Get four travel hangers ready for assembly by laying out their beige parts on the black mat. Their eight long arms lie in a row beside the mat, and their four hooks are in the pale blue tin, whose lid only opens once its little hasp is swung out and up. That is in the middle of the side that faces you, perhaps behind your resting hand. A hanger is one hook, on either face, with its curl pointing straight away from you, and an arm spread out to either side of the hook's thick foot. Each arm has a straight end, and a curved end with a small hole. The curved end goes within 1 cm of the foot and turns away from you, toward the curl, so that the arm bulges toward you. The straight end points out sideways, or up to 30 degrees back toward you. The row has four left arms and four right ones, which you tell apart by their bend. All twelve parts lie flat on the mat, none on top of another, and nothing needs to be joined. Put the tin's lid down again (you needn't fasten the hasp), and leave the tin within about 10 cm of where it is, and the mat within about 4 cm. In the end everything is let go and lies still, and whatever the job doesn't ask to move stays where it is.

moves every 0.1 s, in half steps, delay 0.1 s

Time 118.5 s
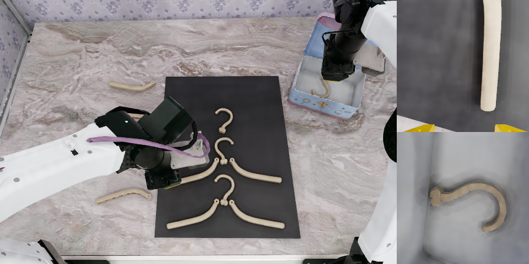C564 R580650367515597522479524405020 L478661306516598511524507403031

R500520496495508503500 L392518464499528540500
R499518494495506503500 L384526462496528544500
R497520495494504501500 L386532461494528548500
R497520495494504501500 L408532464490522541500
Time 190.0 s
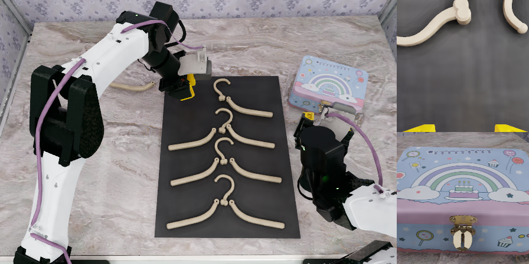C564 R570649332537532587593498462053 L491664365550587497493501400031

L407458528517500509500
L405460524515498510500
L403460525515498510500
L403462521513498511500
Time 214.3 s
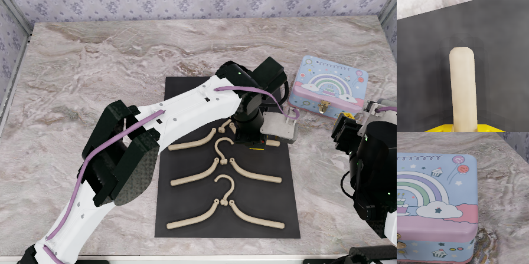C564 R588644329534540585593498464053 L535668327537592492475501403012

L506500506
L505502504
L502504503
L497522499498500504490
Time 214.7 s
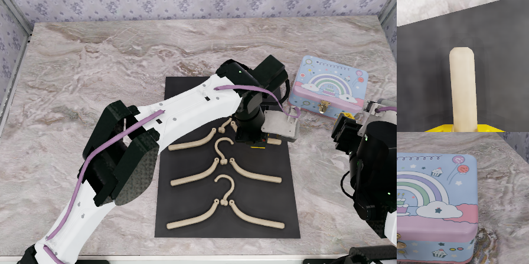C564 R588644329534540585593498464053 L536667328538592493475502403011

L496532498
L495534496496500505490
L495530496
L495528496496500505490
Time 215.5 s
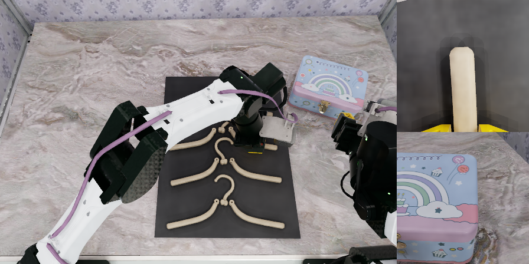C564 R588644329534540585593498464053 L535673327535593490475498403023

L508452505507500491500
L504420507512498488500
L501390506516496484500
L482356501517492485500
L462336495517488485500
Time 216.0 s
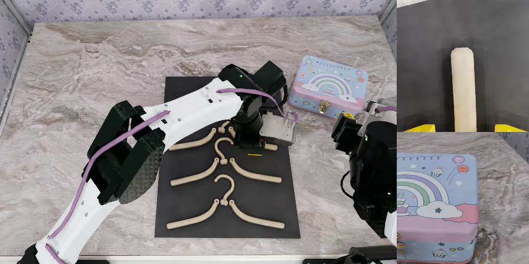C564 R588644329534540585593498464053 L535667327537593492475501403031

L443336490515484491500
L424350483512480497500
L416364481509478504507
L411374476509476507507
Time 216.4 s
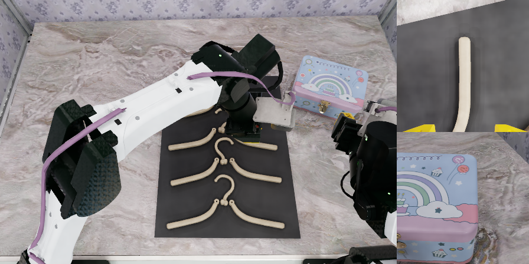C564 R588644329534540585593498464053 L527644326542591499481508402034

L407376474507476508508
L404376472508476509500
L404378472508476509505
L406376472507476508500
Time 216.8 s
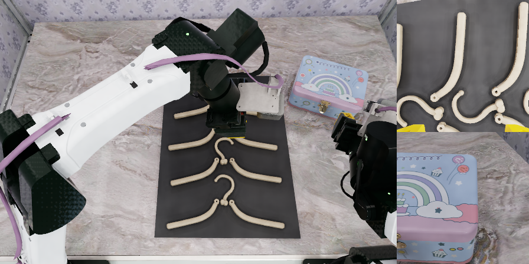C564 R588644329534540585593498464053 L516629322539592504489509401043

L424390478508480505500
L436406483509482504500
L454436486507486503500
L465458488507488503500
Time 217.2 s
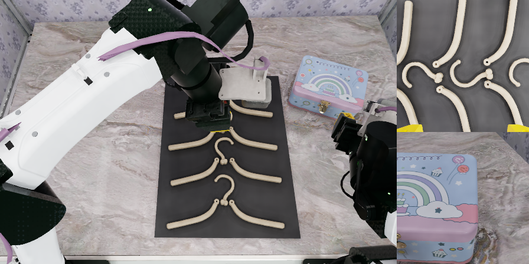C564 R588644329534540585593498464053 L509618321538592507494510401044

L474466495507490500500
L480466498509492499500
L481466500511492498500
L483464499511492498500
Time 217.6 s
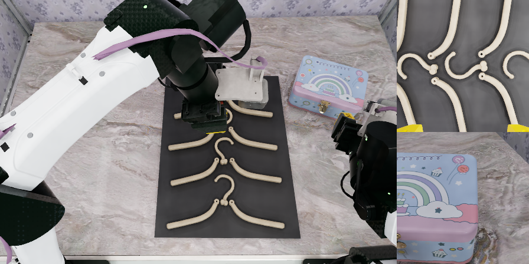C564 R588644329534540585593498464053 L507617320535593506495508400044

L486466499510494497500
L490476499507496496500
L497490499
L501504502
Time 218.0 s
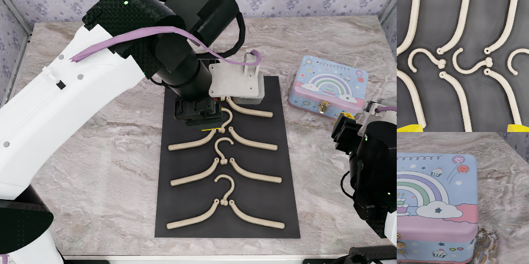C564 R588644329534540585593498464053 L505612319537592511498513401044

L501512502
L503512501
L503512501
L503512501
L503508501
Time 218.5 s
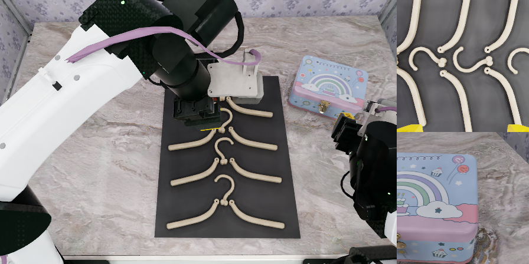C564 R588644329534540585593498464053 L504612319536592511498513401044

L504506502
L504504502
L504504502
L504502502
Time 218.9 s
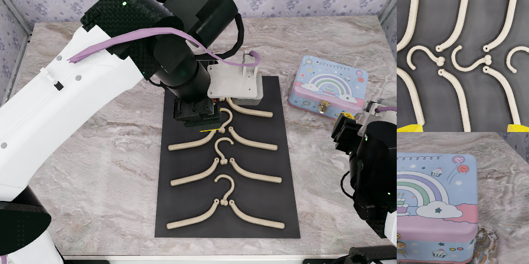C564 R588644329534540585593498464053 L504613319536593511498512401044

L505500504
L505500504
L505500504
L504500502
L504500502
L504500502
L504500502
L504500502
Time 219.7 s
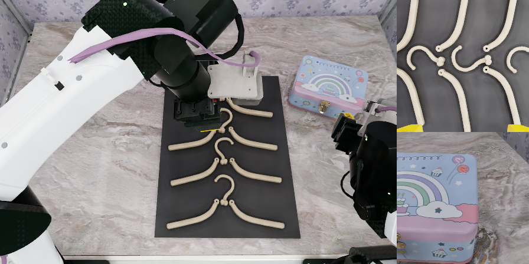C564 R588644329534540585593498464053 L504613319536593511498512401044

hold
hold
hold
hold
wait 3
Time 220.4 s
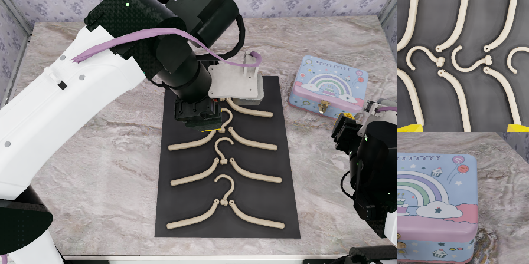C564 R588644329534540585593498464053 L505613319536593511498512401044

hold
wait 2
L510514501500502500500
L519528505499504498500
L536552509497508499500
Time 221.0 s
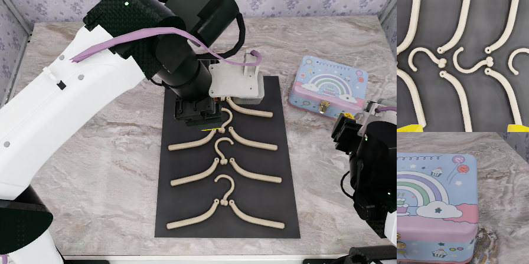C564 R588644329534540585593498464053 L506613320537592512499514401044

L548576511496510500500
L554588512496512500500
L557590510496514498495
L561582508498516497495
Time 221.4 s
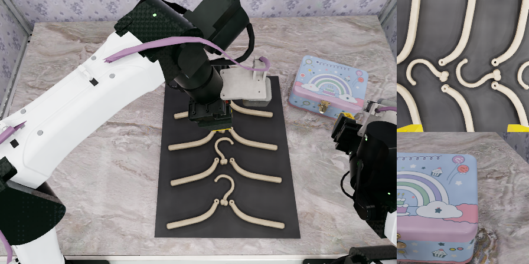C564 R588644329534540585593498464053 L511624324537592509497511401043

L564580506499518494500
L549562501498516497500
L547566500498516497500
L549568501498516497500
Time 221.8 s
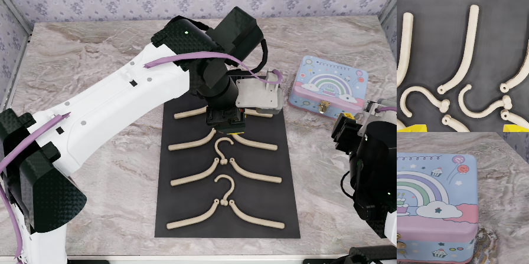C564 R588644329534540585593498464053 L519634327540592506492510401040

L557578501498518497500
L546568495497516499500
L547566497497516499493
L551560500498516497494
